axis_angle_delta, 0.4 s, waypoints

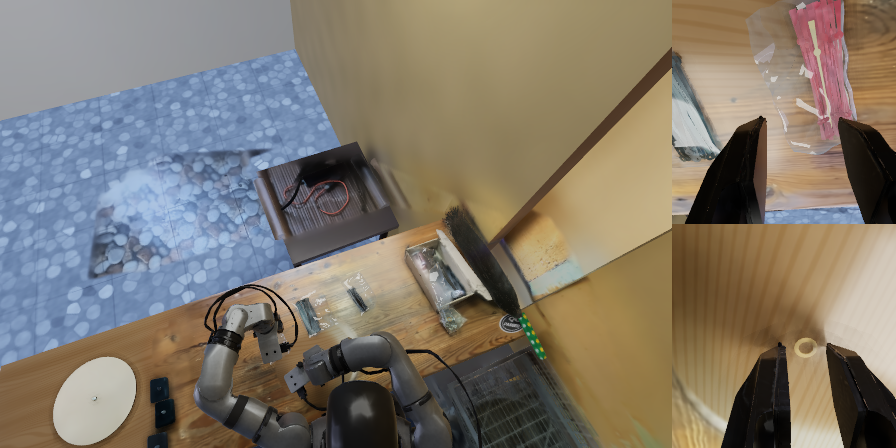R 160 95 15, 0 -1 -100, 86 51 0, 21. L 249 227 74, -1 1 -100, -27 96 1, 40. Camera 56 47 1041, 48 0 -88, -1 -100 0

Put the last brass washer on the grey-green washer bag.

right position: 0.0 0.0 -0.6; rotation: 0.99 -0.10 -0.01 0.2; gripper: 1.8
left position: -0.1 0.0 0.0; rotation: -0.48 0.85 -0.23 0.5; gripper: 4.0
